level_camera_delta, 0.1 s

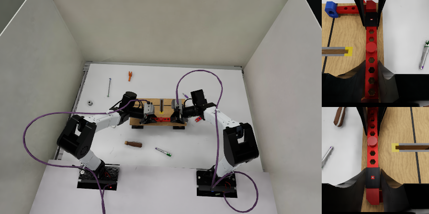R 64 881 396, -89 46 1, 1 1 100, 27. L -29 887 396, 93 37 -2, -2 1 -100, 22. Camera 984, 0 88 47, 100 0 0

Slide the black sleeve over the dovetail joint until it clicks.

R500500500500500500489 L498506506498496502495
